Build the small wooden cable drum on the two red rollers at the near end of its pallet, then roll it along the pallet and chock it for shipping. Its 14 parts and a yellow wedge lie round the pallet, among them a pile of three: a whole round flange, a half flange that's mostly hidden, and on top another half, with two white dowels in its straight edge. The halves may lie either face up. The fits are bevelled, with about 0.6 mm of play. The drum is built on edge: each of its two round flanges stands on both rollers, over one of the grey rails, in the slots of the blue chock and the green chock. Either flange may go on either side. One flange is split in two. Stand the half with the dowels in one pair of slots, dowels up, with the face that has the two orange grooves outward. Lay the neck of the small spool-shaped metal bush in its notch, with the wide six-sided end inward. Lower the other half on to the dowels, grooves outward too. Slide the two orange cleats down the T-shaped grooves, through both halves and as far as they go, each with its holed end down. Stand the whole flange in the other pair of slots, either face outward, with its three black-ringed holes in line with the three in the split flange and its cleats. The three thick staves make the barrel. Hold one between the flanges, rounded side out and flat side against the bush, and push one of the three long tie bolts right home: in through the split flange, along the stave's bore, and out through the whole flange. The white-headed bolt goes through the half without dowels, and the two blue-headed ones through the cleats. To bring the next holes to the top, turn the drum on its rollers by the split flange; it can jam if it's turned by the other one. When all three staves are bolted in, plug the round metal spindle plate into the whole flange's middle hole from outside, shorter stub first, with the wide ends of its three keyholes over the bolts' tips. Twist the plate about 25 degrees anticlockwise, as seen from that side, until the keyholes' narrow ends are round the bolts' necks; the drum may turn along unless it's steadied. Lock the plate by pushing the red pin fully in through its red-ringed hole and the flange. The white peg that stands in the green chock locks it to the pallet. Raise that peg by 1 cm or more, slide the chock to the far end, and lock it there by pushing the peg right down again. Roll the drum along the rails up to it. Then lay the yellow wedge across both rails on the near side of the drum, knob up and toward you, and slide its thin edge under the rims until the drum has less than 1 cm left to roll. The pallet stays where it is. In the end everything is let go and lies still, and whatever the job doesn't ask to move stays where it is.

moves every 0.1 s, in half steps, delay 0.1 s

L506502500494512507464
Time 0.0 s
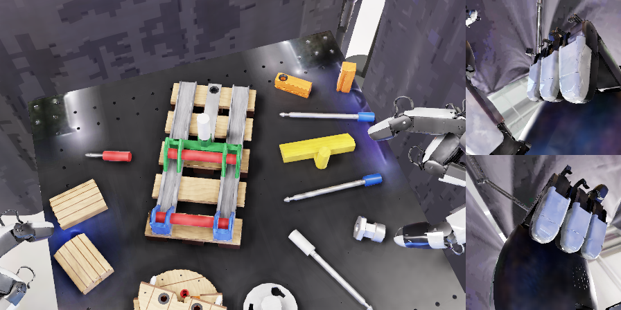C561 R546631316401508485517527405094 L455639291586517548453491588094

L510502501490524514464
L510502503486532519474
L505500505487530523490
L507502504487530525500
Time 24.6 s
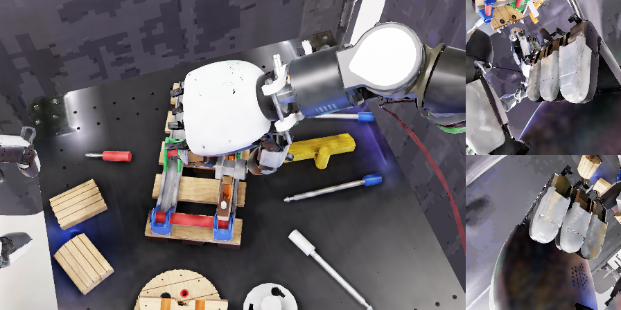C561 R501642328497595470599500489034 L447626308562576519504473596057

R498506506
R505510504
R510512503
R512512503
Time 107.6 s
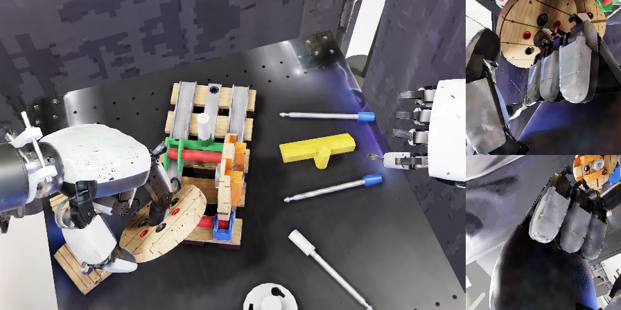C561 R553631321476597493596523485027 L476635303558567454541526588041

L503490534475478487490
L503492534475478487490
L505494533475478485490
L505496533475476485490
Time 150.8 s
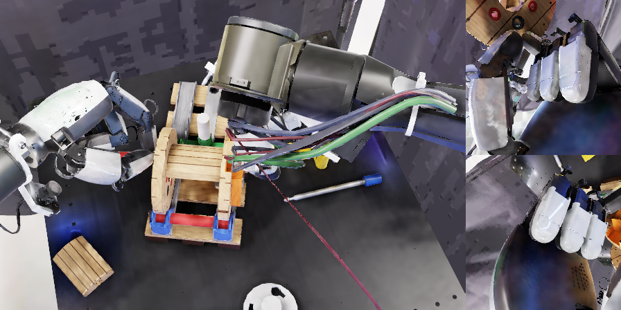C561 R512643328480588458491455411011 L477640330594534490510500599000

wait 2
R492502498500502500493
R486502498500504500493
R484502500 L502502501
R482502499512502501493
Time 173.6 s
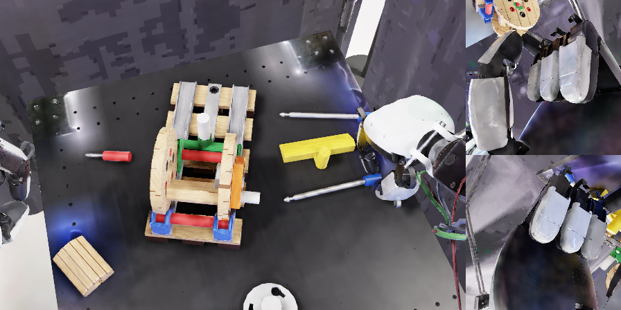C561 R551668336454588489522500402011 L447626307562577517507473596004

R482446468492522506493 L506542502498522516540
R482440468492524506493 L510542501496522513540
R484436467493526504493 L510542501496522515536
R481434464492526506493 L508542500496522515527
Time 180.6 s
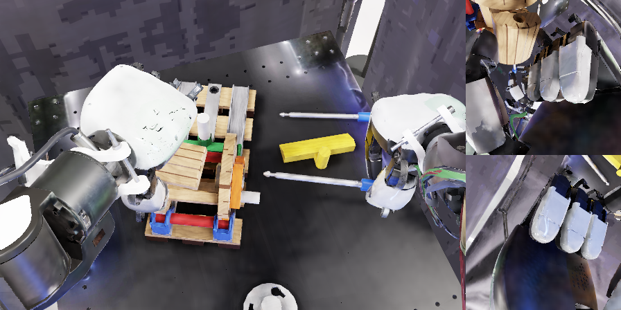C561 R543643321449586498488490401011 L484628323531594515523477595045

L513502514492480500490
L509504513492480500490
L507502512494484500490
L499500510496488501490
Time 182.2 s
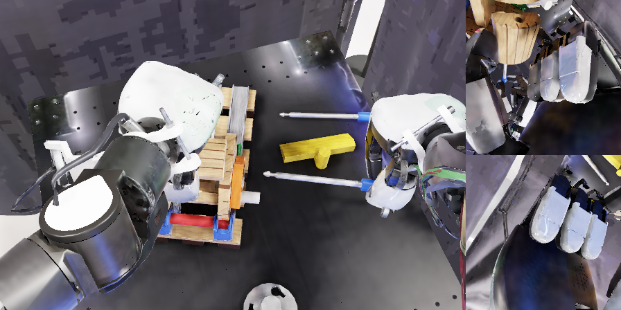C561 R543643321449586498488490401011 L488632326528595513510484598045

hold
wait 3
L498502501503502503490
L496504501505504505490
L496510501503504505490
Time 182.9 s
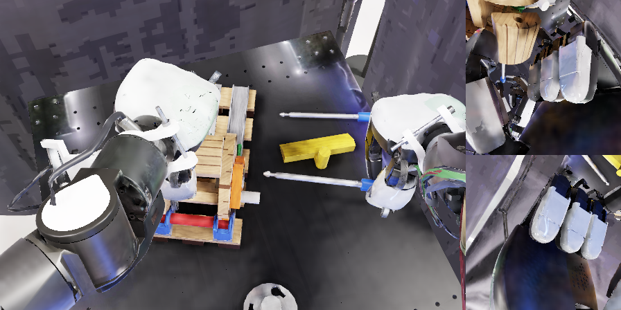C561 R543643321449586498488490401011 L487632327527595514511482598045

L499516502
L501524502
L501530504
L501522502
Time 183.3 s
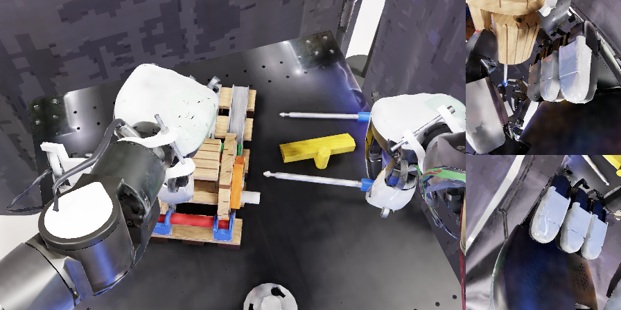C561 R543643321449586498488490401011 L487636327527595514511482598045

L501518502
L501518504
L501520504
L501518502
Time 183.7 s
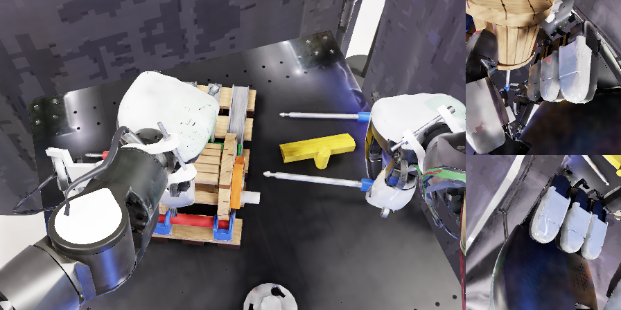C561 R543643321449586498488490401011 L487639327527595514511482598045

L501518502
L501518502
L501516502
L502510501
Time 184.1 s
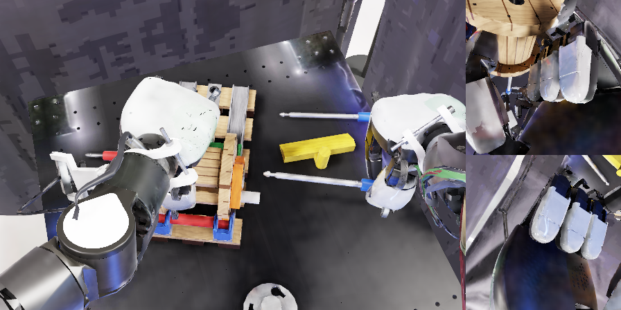C561 R543643321449586498488490401011 L487642328527595514511482598045

L502504501
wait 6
R495500503
R488500505 L499500502
R486500505 L498498501499498502490
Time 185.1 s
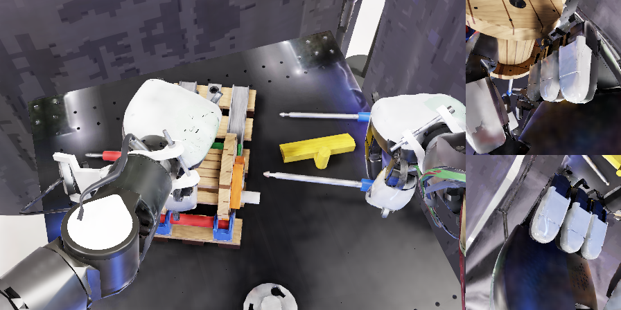C561 R543643321449586498488490401011 L487642328527595514512482598045

R484500504
R484500504498498499493
R484500504
R489498503
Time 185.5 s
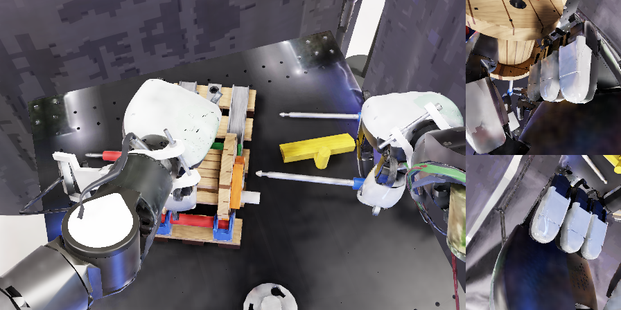C561 R540643322449586497489489401011 L487642328526596514512483598045

R494500500
hold
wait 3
R493498502
R487498503
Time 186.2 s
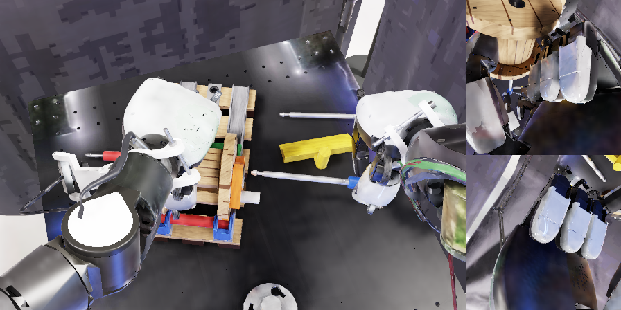C561 R539643322449586496489489401011 L487642328526596514511483598045

R481498501
R479500500
R475500501
R470500502
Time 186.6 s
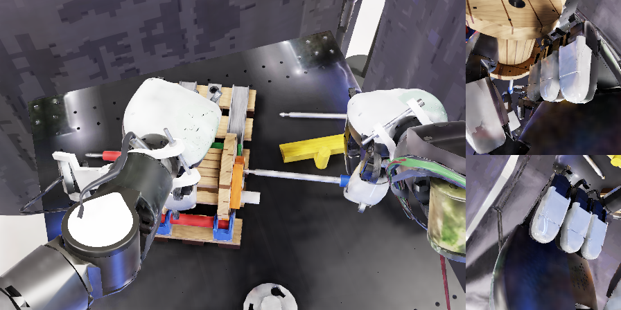C561 R536643323449586496489489401011 L487642328526596514511483598045

R468500502
R470500502
R475500501
R484500500
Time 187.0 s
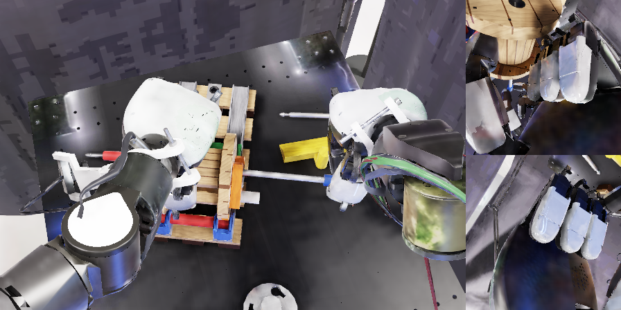C561 R531643323449586496489489401011 L487642328526596514511483598045

R485498500
R483498502
R481498501
R481500501
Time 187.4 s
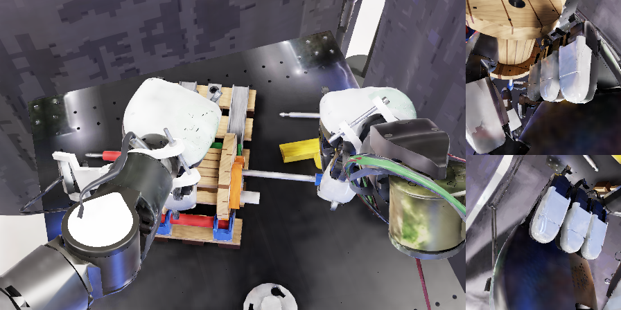C561 R529643323450586496488489401011 L487642328526596514511483598045

R485500500
R487498501
R488498499
R488498499
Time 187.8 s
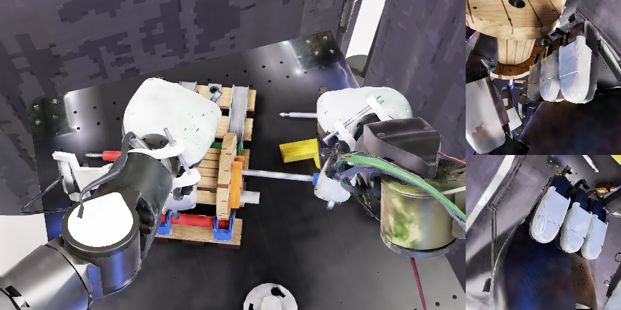C561 R529644324450587497487489401011 L487642328526596514511483598045

R488498499
R488498499
R490498499
R490498499
R492498498
R494498498
R494498498
R496498499
R496498499
hold
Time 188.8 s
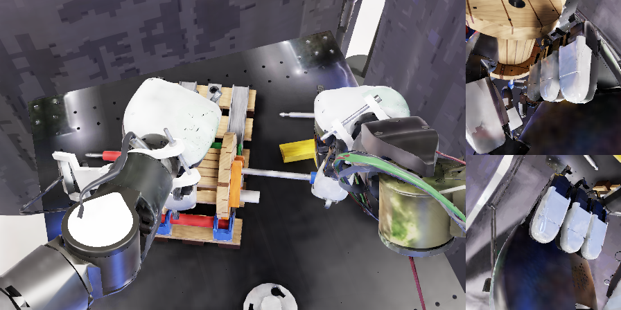C561 R528644324450586497488489401011 L487642328526596514511483598045

R490500499
R483500502
R477500502
R483502502
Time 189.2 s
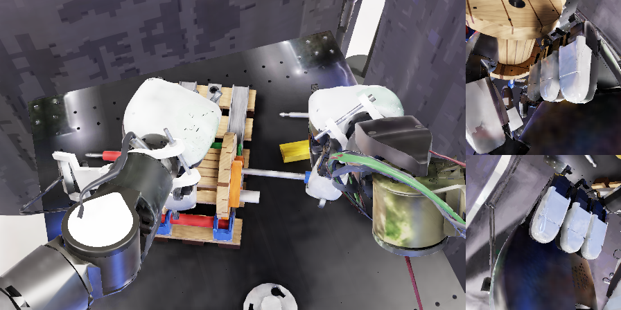C561 R525643324449586496489489401011 L487642328526596514512483598045

R489502501
R491502502
R491502502
R494504500
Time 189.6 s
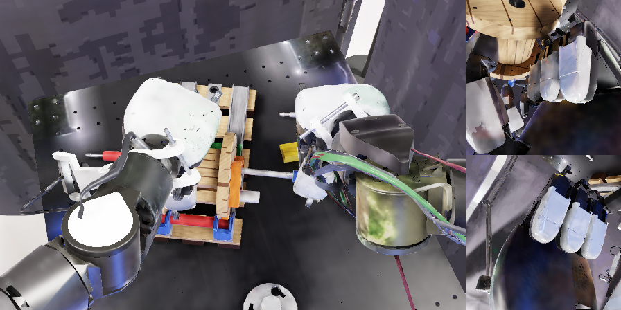C561 R522643324449586497489489401010 L487642328526596514512483598045

hold
R504502501
R504502499
R504502499
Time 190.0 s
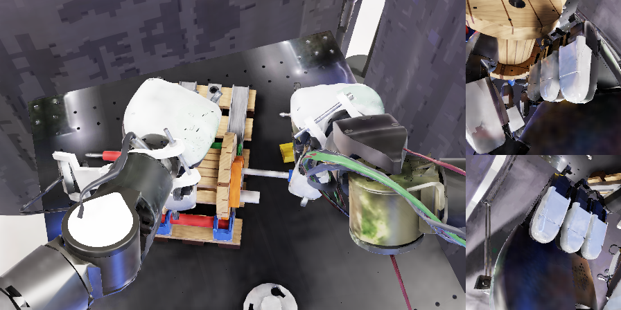C561 R522643324449586497489489401010 L487642328526596514512483598045

R504502499
R504502499
R504502501
R504502501
R504502501
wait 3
R493500502
R487500503500498500493
R481500503
R483500502
R483498502
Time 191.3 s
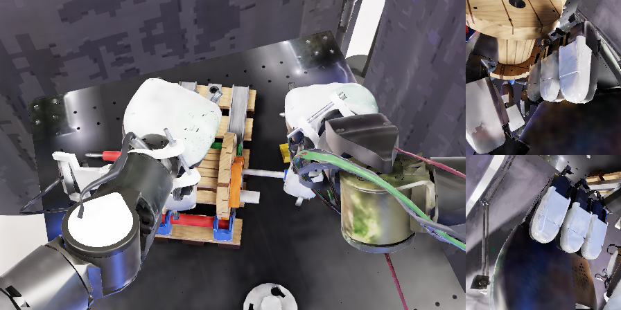C561 R520643325450587496489489401010 L487642328526596514511483598045

R479498502500496500493
R474498503
R472498503
R473498501500496506493
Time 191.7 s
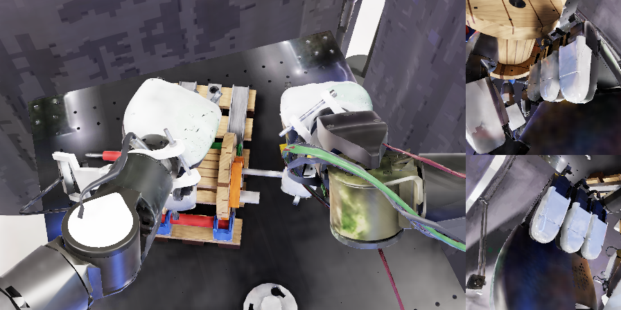C561 R520644325453588496488489401010 L487642328525596514512483598045

R475498501500496506493
R475498499502494509493
R475496499502494509493
R475496499502494509493
